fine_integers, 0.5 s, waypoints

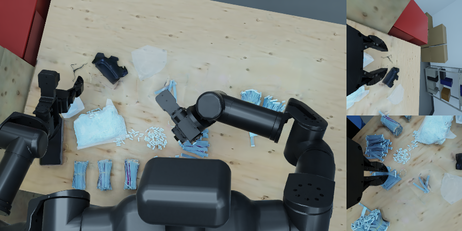R 251 -30 67, 1 -1 -100, 59 -81 2, 10. L 442 350 112, 69 -12 -71, -17 -99 1, 63. Camera 87 19 1496, 16 -1 -99, -4 -100 0
25104,-3019,6680,29723,9697,68,958,44203,35048,11248,28321,-2377,11604,6270

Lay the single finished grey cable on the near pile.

13150,3411,6038,29876,9829,-50,0,44216,35067,11264,28318,-2381,11607,6355
